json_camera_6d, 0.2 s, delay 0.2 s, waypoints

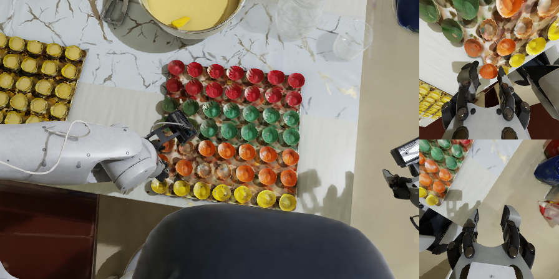R 402 61 832, -21 -39 90, 90 -44 2, 52. L -117 53 914, 13 9 99, 61 78 -15, 37. Camera 980, 0 -20 -98
{"right": {"position": [0.402, 0.061, 0.832], "rotation": [-0.386, -0.812, -0.438, 0.899, -0.437, 0.019], "gripper": 0.052}, "left": {"position": [-0.117, 0.053, 0.914], "rotation": [0.784, -0.619, -0.048, 0.606, 0.781, -0.151], "gripper": 0.037}}

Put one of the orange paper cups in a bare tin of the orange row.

{"right": {"position": [0.402, 0.061, 0.832], "rotation": [-0.390, -0.813, -0.432, 0.897, -0.442, 0.023], "gripper": 0.052}, "left": {"position": [-0.113, 0.057, 0.924], "rotation": [0.788, -0.613, -0.052, 0.600, 0.785, -0.156], "gripper": 0.036}}
